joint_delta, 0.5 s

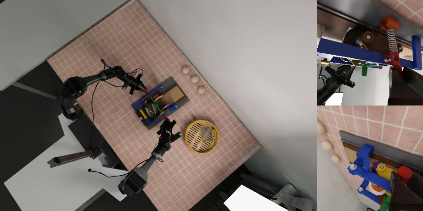R joints 10 108 -68 49 29 58, 442 -143 93, 46 45 -76, -87 5 -50, 18. L joints -4 115 -78 -68 49 -80, 452 105 117, 32 -74 -59, 89 45 -8, 13. Camera 341 -178 1400, 9 11 -99, 78 -63 0

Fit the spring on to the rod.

R500500500500500500482 L459486478598454405487
